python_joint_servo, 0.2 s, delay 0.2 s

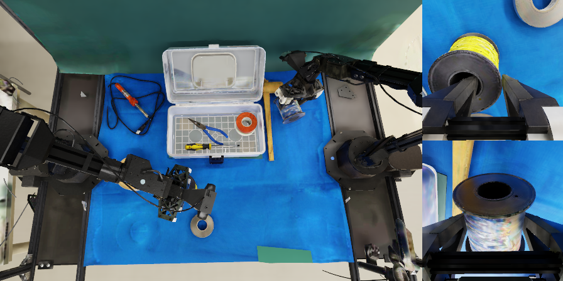R joints -53 0 40 20 55 6, 186 -254 64, -21 19 -96, 28 -93 -25, 58. L joints -17 7 24 -1 53 0, -110 113 81, -3 -8 -100, -96 29 1, 24. Camera -164 13 890, 27 0 -96, -1 -100 -1
right.servo_j([-0.918, -0.004, 0.695, 0.355, 0.965, 0.111])
right.gripper.move(0.058)
left.servo_j([-0.304, 0.126, 0.427, -0.009, 0.928, -0.003])
left.gripper.move(0.024)

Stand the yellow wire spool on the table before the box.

right.servo_j([-0.931, -0.081, 0.666, 0.337, 1.040, 0.148])
right.gripper.move(0.017)
left.gripper.move(0.000)
